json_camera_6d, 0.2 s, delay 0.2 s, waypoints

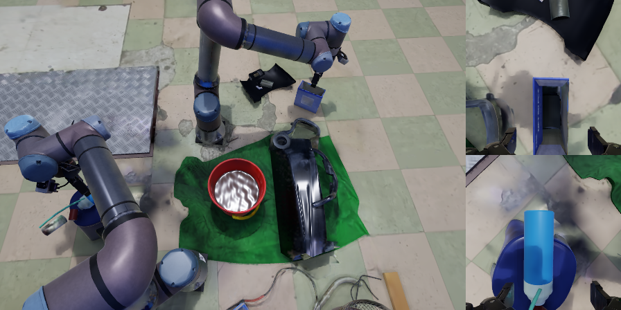R -532 116 929, 9 63 77, 73 49 -48, 87. L 399 -356 1248, -1 48 88, 48 -77 42, 82. Camera 1136, 0 -45 -89
{"right": {"position": [-0.532, 0.116, 0.929], "rotation": [0.682, -0.603, 0.414, 0.727, 0.493, -0.479], "gripper": 0.087}, "left": {"position": [0.399, -0.356, 1.248], "rotation": [-0.876, -0.430, 0.220, 0.482, -0.768, 0.422], "gripper": 0.082}}

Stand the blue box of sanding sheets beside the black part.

{"right": {"position": [-0.532, 0.117, 0.929], "rotation": [0.680, -0.602, 0.418, 0.728, 0.492, -0.476], "gripper": 0.088}, "left": {"position": [0.399, -0.357, 1.246], "rotation": [-0.874, -0.433, 0.218, 0.485, -0.762, 0.428], "gripper": 0.082}}
